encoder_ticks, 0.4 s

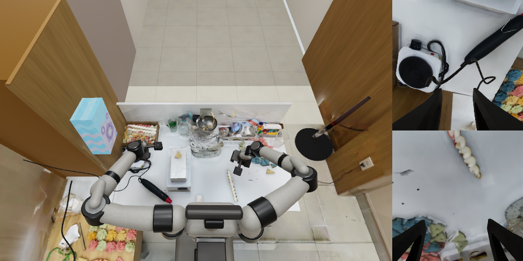R joints -83 54 -99 -98 -26 -26 -48, 360 -193 157, 1 1 -100, 35 93 1, 66. L joints -86 84 -85 -115 12 34 -67, 341 344 285, 0 0 -100, -97 -26 0, 33. Camera -111 47 1346, 50 2 -86, 1 -100 -1
1108,2662,919,936,1748,1753,1507,66,1068,3004,1080,739,2182,2432,1284,33

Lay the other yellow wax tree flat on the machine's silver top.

1141,2700,921,1030,1675,1663,1586,67,1068,3004,1080,739,2182,2432,1284,34
